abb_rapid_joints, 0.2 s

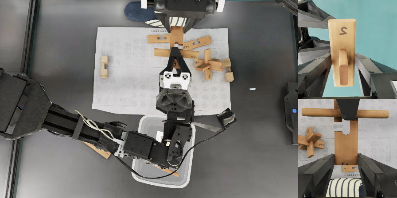R joints -26 28 -46 22 115 -105, 129 -27 283, -36 1 -93, 4 100 0, 27. L joints -17 33 -16 84 102 -19, 66 -25 273, 100 -5 -2, -3 -2 -100, 27. Camera -141 14 790, 22 3 -98, 3 -100 -2
T_ROB_R: MoveAbsJ [-25.6,27.9,-45.8,21.8,115.2,-105.1], vmax, fine, tool0;
T_ROB_R: g_MoveTo 27.1;
T_ROB_L: MoveAbsJ [-16.7,33.1,-16.0,84.3,102.3,-19.0], vmax, fine, tool0;
T_ROB_L: g_MoveTo 27.0;

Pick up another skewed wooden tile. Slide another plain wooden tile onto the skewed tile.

T_ROB_R: MoveAbsJ [-23.8,27.7,-45.5,21.8,115.0,-104.9], vmax, fine, tool0;
T_ROB_R: g_MoveTo 0.0;
T_ROB_L: MoveAbsJ [-15.4,33.3,-16.1,84.6,102.4,-18.9], vmax, fine, tool0;
T_ROB_L: g_MoveTo 0.0;
